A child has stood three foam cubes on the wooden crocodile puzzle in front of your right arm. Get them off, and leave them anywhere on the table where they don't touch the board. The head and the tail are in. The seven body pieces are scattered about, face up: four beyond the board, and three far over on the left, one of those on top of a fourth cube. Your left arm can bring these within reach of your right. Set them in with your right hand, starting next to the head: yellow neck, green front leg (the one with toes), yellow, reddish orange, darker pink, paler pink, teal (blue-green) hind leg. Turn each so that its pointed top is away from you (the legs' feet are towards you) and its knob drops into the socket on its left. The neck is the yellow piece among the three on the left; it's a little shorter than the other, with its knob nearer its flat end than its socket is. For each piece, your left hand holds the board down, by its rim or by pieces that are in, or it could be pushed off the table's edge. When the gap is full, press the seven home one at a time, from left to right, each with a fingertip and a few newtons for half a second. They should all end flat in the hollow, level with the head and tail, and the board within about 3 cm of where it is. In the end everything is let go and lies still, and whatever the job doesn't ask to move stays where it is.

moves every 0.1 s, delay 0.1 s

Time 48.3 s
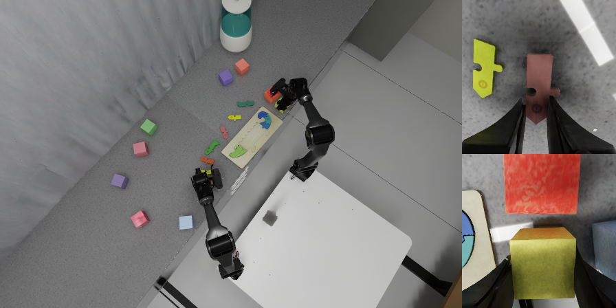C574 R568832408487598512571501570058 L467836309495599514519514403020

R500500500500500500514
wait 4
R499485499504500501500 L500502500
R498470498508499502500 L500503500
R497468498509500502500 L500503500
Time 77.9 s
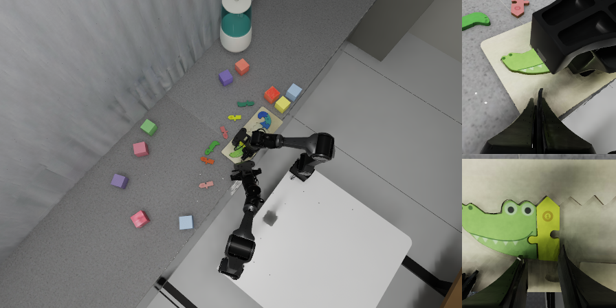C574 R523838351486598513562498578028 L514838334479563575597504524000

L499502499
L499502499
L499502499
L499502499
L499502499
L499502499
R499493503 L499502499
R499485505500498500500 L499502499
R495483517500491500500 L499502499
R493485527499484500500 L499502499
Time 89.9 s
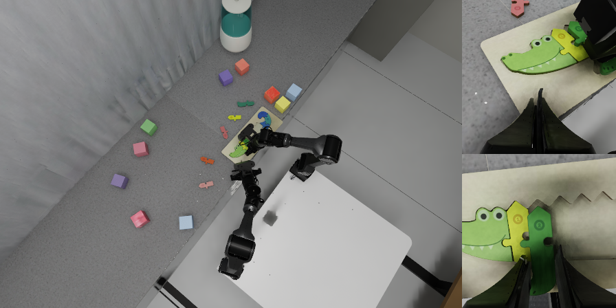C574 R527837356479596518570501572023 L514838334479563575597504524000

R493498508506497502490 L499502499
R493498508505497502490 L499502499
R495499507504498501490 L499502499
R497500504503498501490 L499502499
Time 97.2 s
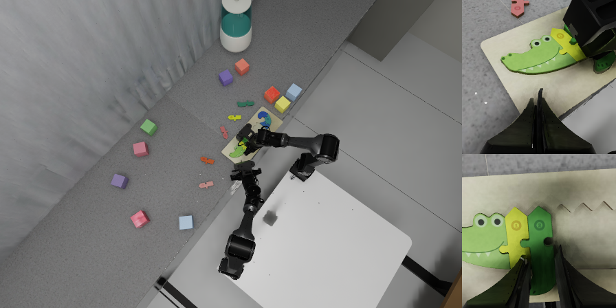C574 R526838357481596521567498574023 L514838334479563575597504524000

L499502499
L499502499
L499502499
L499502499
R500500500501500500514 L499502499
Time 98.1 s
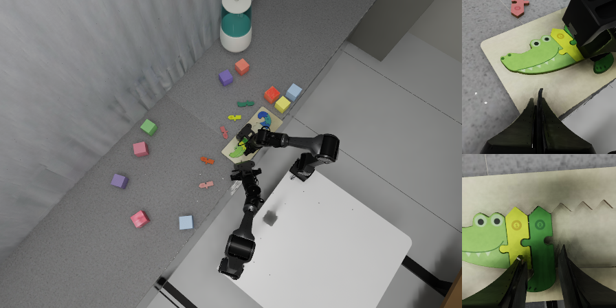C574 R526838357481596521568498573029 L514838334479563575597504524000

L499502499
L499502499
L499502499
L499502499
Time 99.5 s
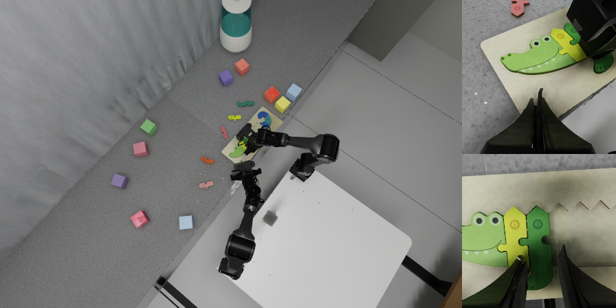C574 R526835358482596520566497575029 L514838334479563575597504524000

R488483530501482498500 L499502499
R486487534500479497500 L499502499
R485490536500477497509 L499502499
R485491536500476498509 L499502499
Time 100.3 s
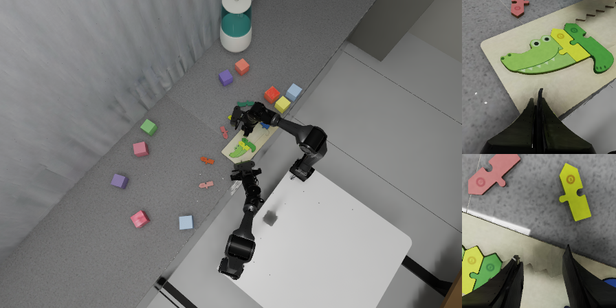C574 R519832382482598510524495597037 L514838334479563575597504524000

R488496521500484502500 L499502499
R491494512500490502500 L499502499
R492493508500492502500 L499502499
R492493507499493503500 L499502499
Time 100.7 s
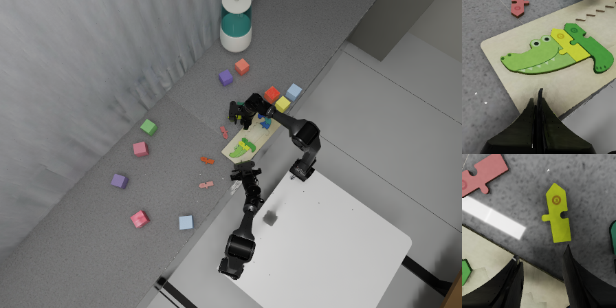C574 R517833388482598507510495599037 L514838334479563575597504524000

R492493508499493503500 L499502499
R492492507499494503500 L499502499
R493491505500495503500 L499502499
R493491504500495503500 L499502499
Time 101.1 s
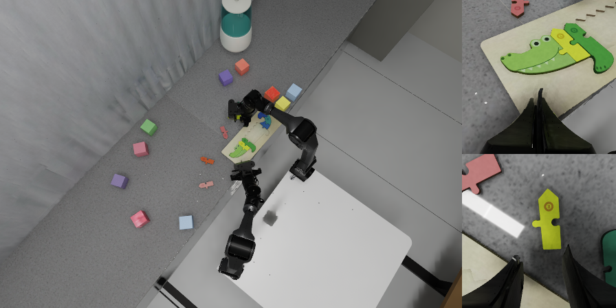C574 R516834392482598505502495600037 L514838334479563575597504524000

R493490504499495504500 L499502499
R493490504499496504500 L499502499
R494490501499498504500 L499502499
R495489498500499503500 L499502499
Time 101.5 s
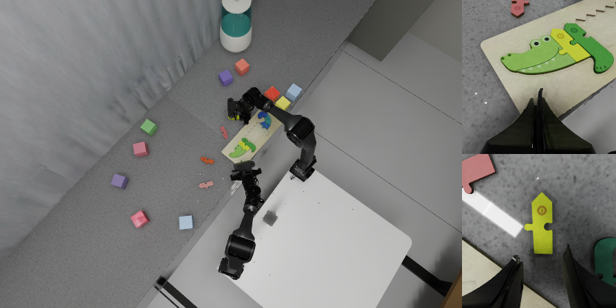C574 R515835394481598504497496600037 L514838334479563575597504524000

R495488496500500503500 L499502499
R495488496500500504500 L499502499
R495488496500500504500 L499502499
R495488496500500503500 L499502499
R496489496500500503500 L499502499
R497490497 L499502499
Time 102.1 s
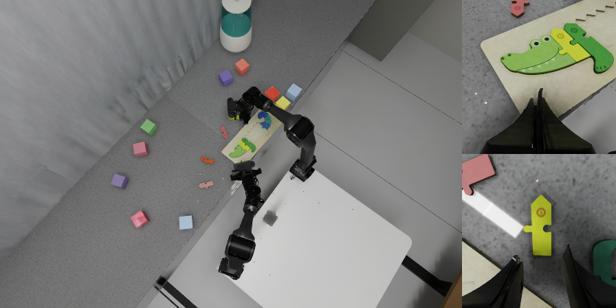C574 R515834394480598503497496600037 L514838334479563575597504524000

R498493497 L499502499
R498496498 L499502499
R499498499
L499502499
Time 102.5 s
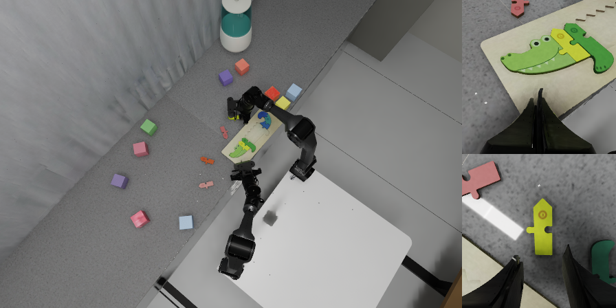C574 R514832393479598503497496600037 L514838334479563575597504524000

L499502499
L499502499
R498506501499501499500 L499502499
R497512502498501498500 L499502499
R496515502497501497500 L499502499
R497518502497500497500 L499502499
R498516501497500497500 L499502499
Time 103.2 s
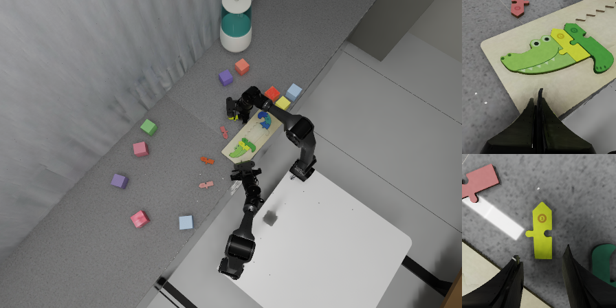C574 R513834394480598502497497600037 L514838334479563575597504524000

R499515501497500497500 L499502499
R499514501497500497500 L499502499
R500515500497500497500 L499502499
R500514499497500497500 L499502499
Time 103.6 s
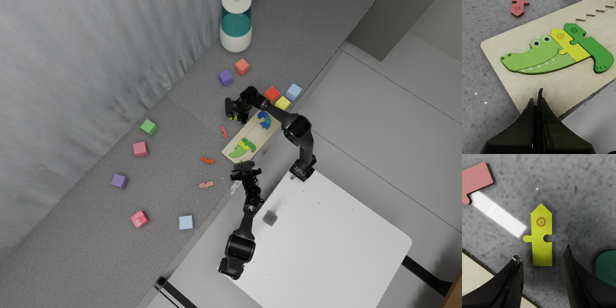C574 R512837394481598501497499600037 L514838334479563575597504524000

R501511499498500498500 L499502499
R501508499 L499502499
R501507499 L499502499
R501507499 L499502499
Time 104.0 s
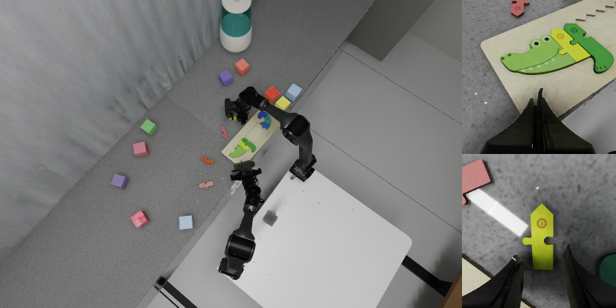C574 R512838394482598499497500600037 L514838334479563575597504524000

R501507500 L499502499
R501507500 L499502499
R501506500 L499502499
R501504500 L499502499
R501502500 L499502499
L499502499
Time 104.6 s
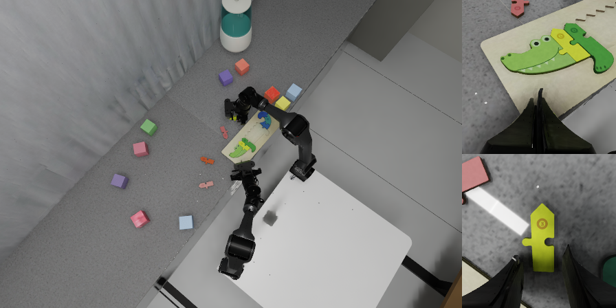C574 R512840394483599499497501600037 L514838334479563575597504524000

L499502499
R501501500 L499502499
R500502500 L499502499
R500502500500500500477 L499502499
R500502500500500500477 L499502499
R501502499499500499487 L499502499
R501501499499500499495 L499502499
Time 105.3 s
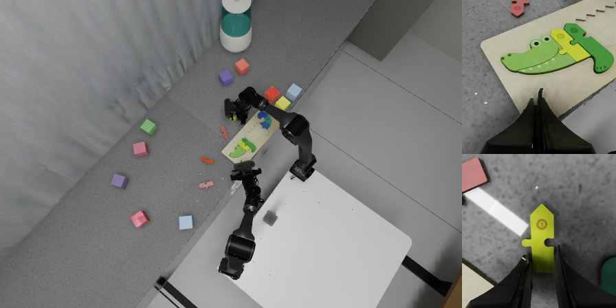C574 R512840394483598499497500600020 L514838334479563575597504524000

R501501499499500499495 L499502499
R501501499499500499495 L499502499
R501496499500500500505 L499502499
R501491499501500501500 L499502499
R502486497502502502500 L499502499
R504480494503504503500 L499502499
R509475483502511503500 L499502499
R514472474501517503500 L499502499
R518477467500522501500 L499502499
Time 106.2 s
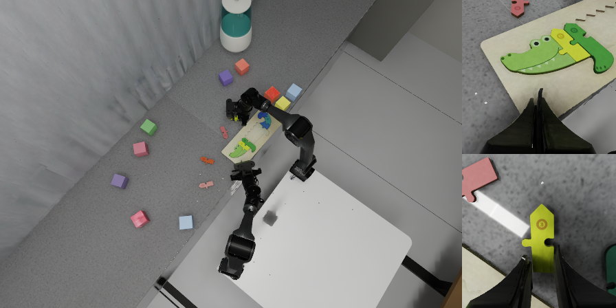C574 R514836391481598500504500600020 L514838334479563575597504524000

R520483465499524499500 L499502499
R522490465499525498500 L499502499
R523494466499525498500 L499502499
R522499468500524498500 L499502499
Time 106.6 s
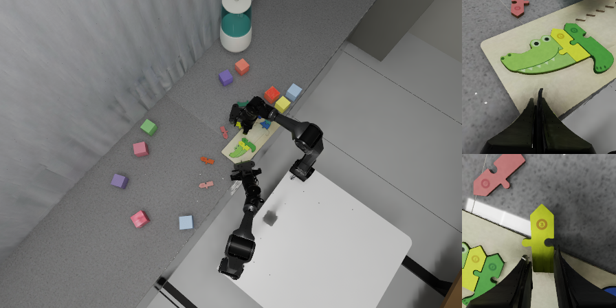C574 R521831376483599502533504594020 L514838334479563575597504524000

R519501472501522499500 L499502499
R514502480502517500500 L499502499
R509505487503514501500 L499502499
R506507492504511501500 L499502499
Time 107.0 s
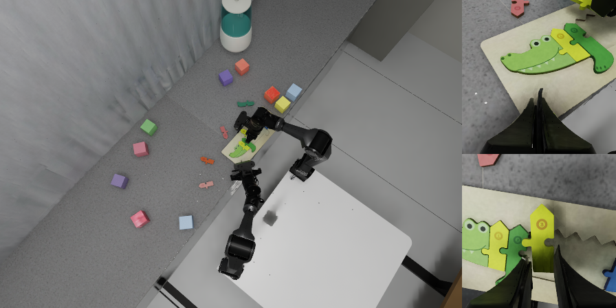C574 R526832366486599504552504585020 L514838334479563575597504524000

R505508495504509501500 L499502499
R504507497504507501500 L499502499
R502506500504505501500 L499502499
R502505501503504501500 L499502499
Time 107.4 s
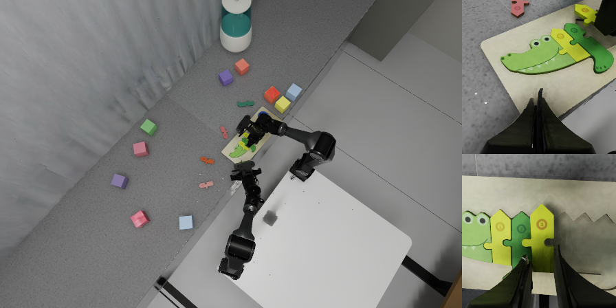C574 R529835362486599506560504580020 L514838334479563575597504524000

R501505501503504501500 L499502499
R501505501503504500500 L499502499
R501505500504504500500 L499502499
R500503503504502500500 L499502499
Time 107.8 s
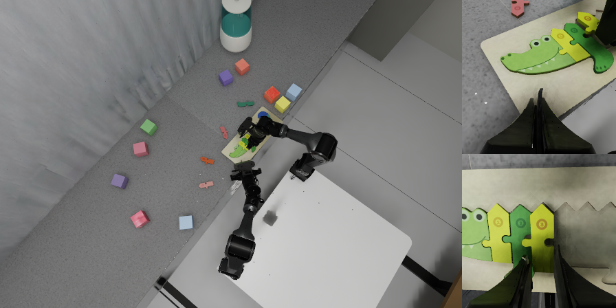C574 R530836360487599506564504576020 L514838334479563575597504524000

R499501505504501501500 L499502499
R498500507503499501500 L499502499
R499500507503499500500 L499502499
R499500507503499500500 L499502499
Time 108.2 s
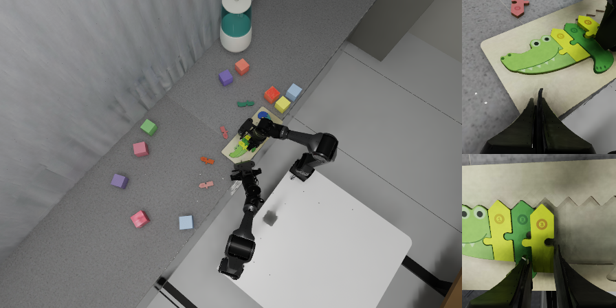C574 R530837360486599507565504576020 L514838334479563575597504524000

R499500507503499500500 L499502499
R499500507 L499502499
R499501505 L499502499
R499500504 L499502499
R500501502 L499502499
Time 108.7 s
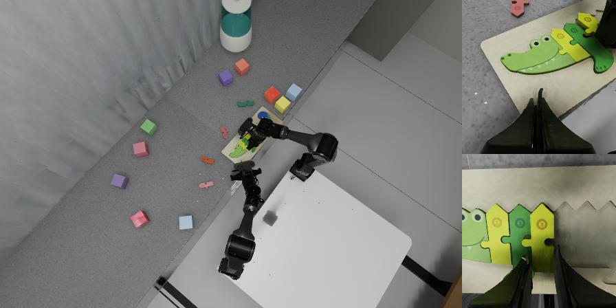C574 R530837361486599509564502577020 L514838334479563575597504524000

R500501501 L499502499
L499502499
L499502499
R500502500 L499502499
R500502500 L499502499
R500502500 L499502499
L499502499
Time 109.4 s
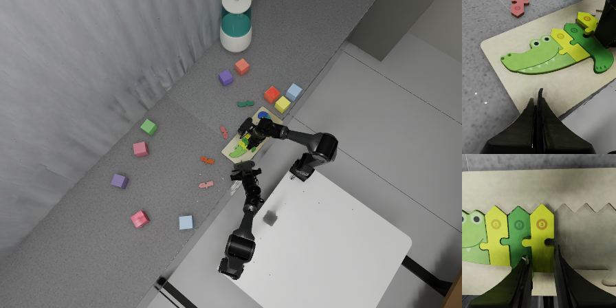C574 R529837361486599509564502577020 L514838334479563575597504524000

L499502499
L499502499
L499502499
L499502499
L499502499
L499502499
R501501500 L499502499
L499502499
L499502499
L499502499
L499502499
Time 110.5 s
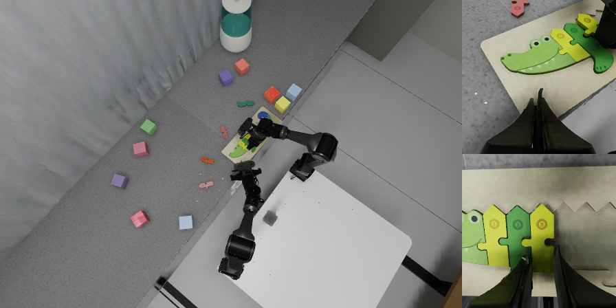C574 R530837361486599509564502577020 L514838334479563575597504524000

L499502499
L499502499
L499502499
L499502499
L499502499
L499502499
R501501499 L499502499
L499502499
L499502499
L499502499
R500500500 L499502499
R500501500 L499502499
L499502499
R499501500 L499502499
R498501500 L499502499
L499502499
L499502499
L499502499
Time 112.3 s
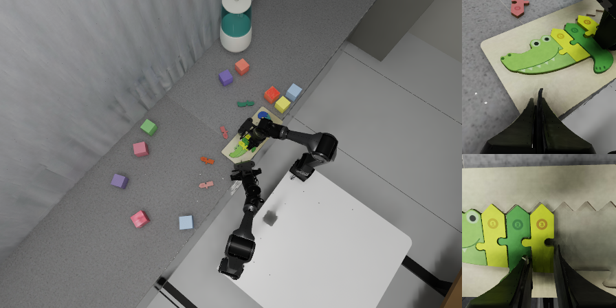C574 R530838361486599509564502577020 L514838334479563575597504524000

L499502499
L499502499
L499502499
L499502499
L499502499
L499502499
R500500499 L499502499
L499502499
L499502499
L499502499
L499502499
L499502499
L499502499
L499502499
L499502499
R500500501 L499502499
R500499501 L499502499
L499502499
R500499499 L499502499
L499502499
L499502499
L499502499
L499502499
L499502499
L499502499
L499502499
L499502499
R500500500500499500500 L499502499
R500500499 L499502499
L499502499
L499502499
L499502499
L499502499
L499502499
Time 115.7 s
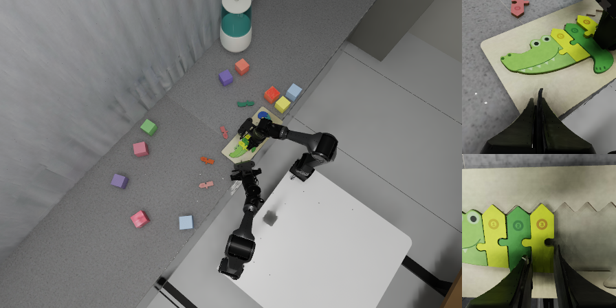C574 R530838361486599509564502577020 L514838334479563575597504524000

L499502499
L499502499
L499502499
R500500500500499500514 L499502499
R500500500500499500508 L499502499
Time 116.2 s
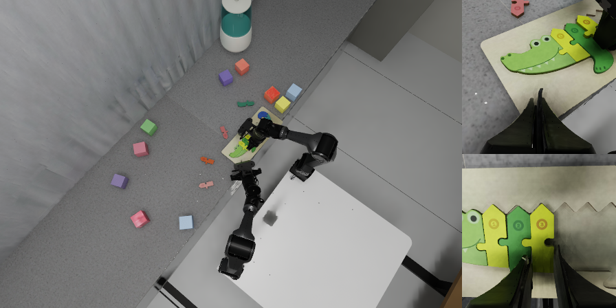C574 R530838361486599509563502577024 L514838334479563575597504524000

L499502499
L499502499
L499502499
L499502499
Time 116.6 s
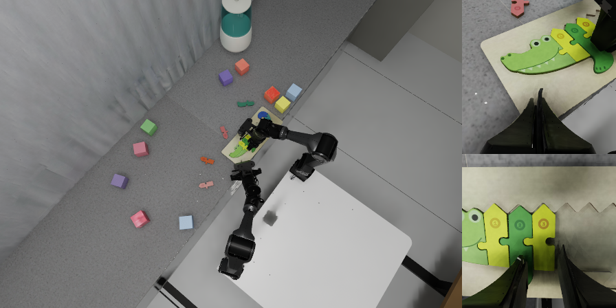C574 R530838361486599509563502578028 L514838334479563575597504524000

L499502499
L499502499
L499502499
L499502499
L499502499
L499502499
L499502499
L499502499
L499502499
R499500499 L499502499
R498500498 L499502499
R498500497 L499502499
R497500497 L499502499
R497500497 L499502499
R498500498 L499502499
L499502499
L499502499
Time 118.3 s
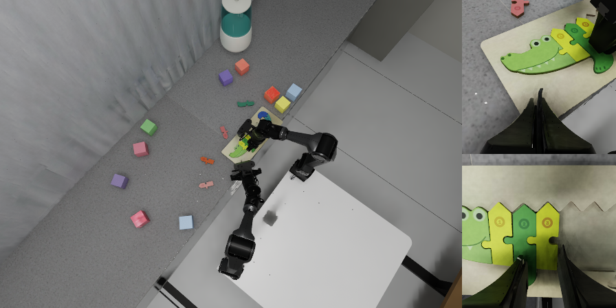C574 R529838360486599509562502578028 L514838334479563575597504524000

L499502499
L499502499
L499502499
hold
L499502499
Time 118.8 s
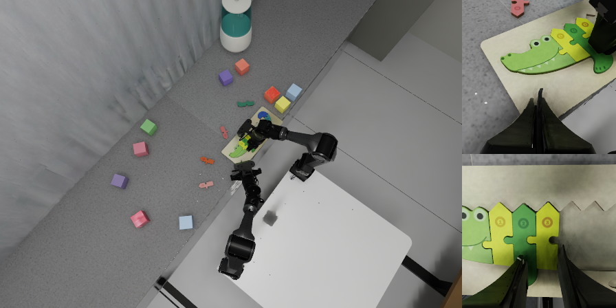C574 R529838360486599509563502578028 L514838334479563575597504524000

L499502499
L499502499
L499502499
L499502499
L499502499
L499502499
R498493501 L499502499
R496486500 L499502499
R483480499501497501500 L499502499
R472479498501494501500 L499502499
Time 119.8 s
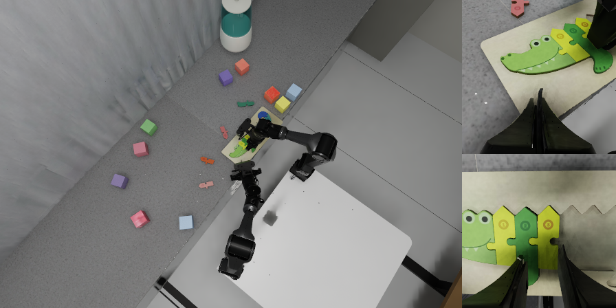C574 R527835360485598509562502578028 L514838334479563575597504524000

R474485498500494501500 L499502499
R471488498500494502500 L499502499
R467488497500493502500 L499502499
R462487496500493502500 L499502499
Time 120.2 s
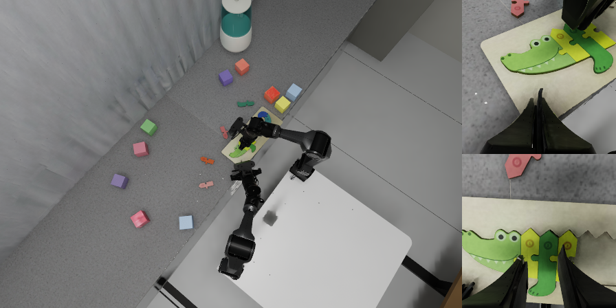C574 R516831360484598509557502582028 L514838334479563575597504524000

R460487494500492503510 L499502499
R459488492501492504510 L499502499
R461489491501493505506 L499502499
R461490486500493505500 L499502499
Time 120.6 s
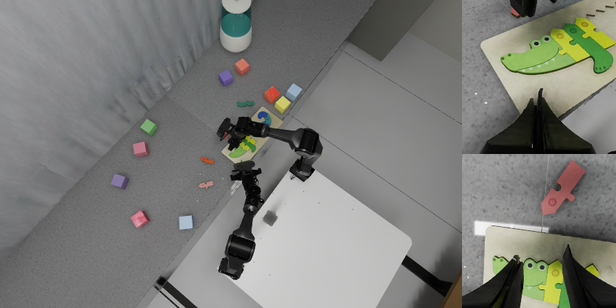C574 R504829359482598508551502586037 L514838334479563575597504524000

R462490481500493506500 L499502499
R465490479500493506500 L499502499
R468491473500493505500 L499502499
R470492470500494505500 L499502499
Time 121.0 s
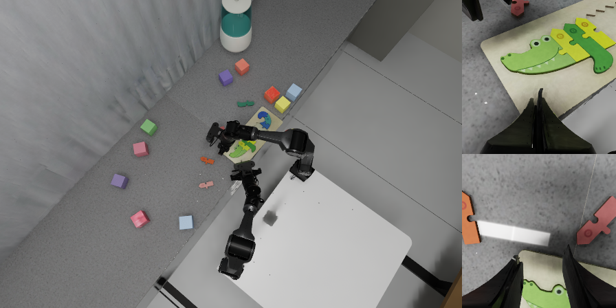C574 R492830354479598507543502590037 L514838334479563575597504524000

R473492469500494505500 L499502499
R482490478500496505500 L499502499
R487490482500497504500 L499502499
R489489486501498504500 L499502499
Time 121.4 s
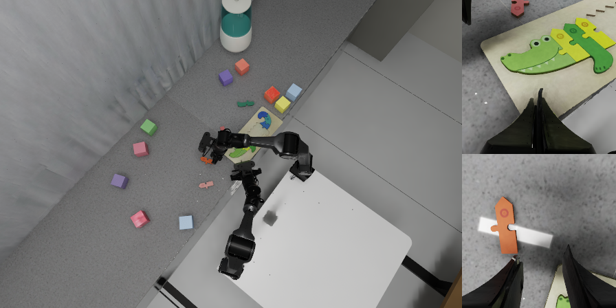C574 R484832345478597505537503593037 L514838334479563575597504524000

R489489486501498504500 L499502499
R491489487501497504500 L499502499
R493488489500498504500 L499502499
R494487492500498505500 L499502499
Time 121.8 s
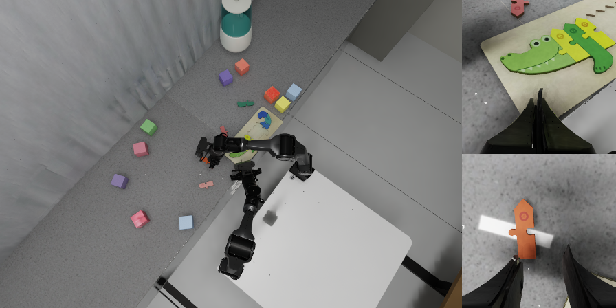C574 R480834340479598505534503594037 L514838334479563575597504524000

R495486493501499505500 L499502499
R494485493501499505500 L499502499
R493485493501498505500 L499502499
R493485495500498505500 L499502499
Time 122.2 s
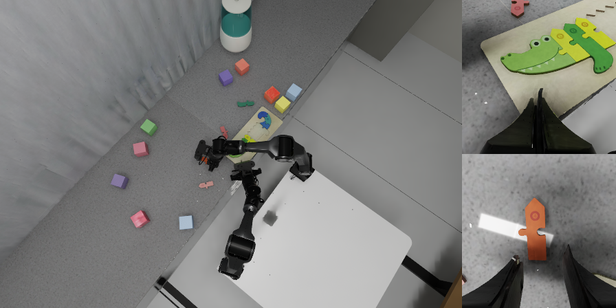C574 R479835337479598505533503594037 L514838334479563575597504524000

R496484498500499505500 L499502499
R497483499501499505500 L499502499
R498482500501499505500 L499502499
R498482500500500505500 L499502499
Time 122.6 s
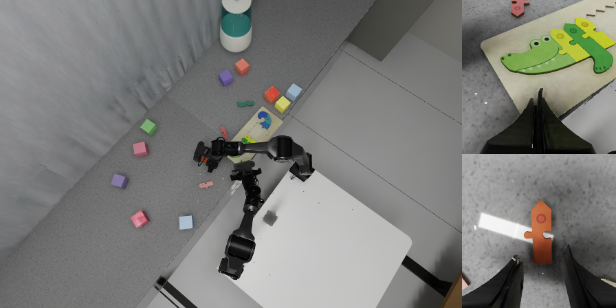C574 R478836336479598505532503595037 L514838334479563575597504524000

R498482501500500505500 L499502499
R498482501500500505500 L499502499
R499483501500500505500 L499502499
R499486501500500504500 L499502499
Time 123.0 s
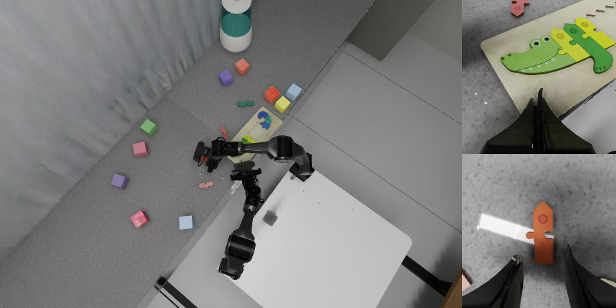C574 R478834336477597505532503595037 L514838334479563575597504524000

R499490501 L499502499
R499496501 L499502499
L499502499
L499502499
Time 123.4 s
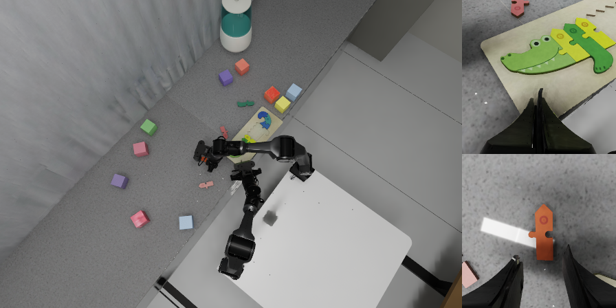C574 R478832336475597505532503595037 L514838334479563575597504524000

L499502499
L499502499
L499502499
R500507500500500499500 L499502499
R500512500500500497500 L499502499
R500516501500500497500 L499502499
R500519501500500496500 L499502499
R500518501500500496500 L499502499
R500518500500500496500 L499502499
R500518500500500497500 L499502499
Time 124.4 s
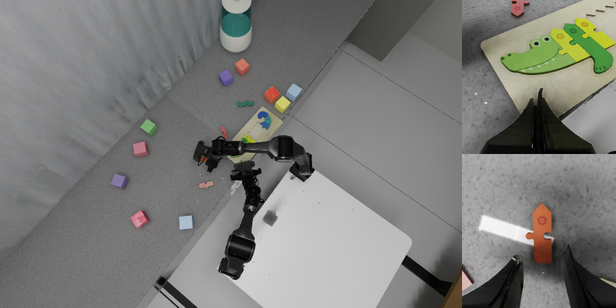C574 R478834337477597505532503595037 L514838334479563575597504524000

R500518500500500497500 L499502499
R500518500500500497500 L499502499
R501516500500500497500 L499502499
R501513500 L499502499
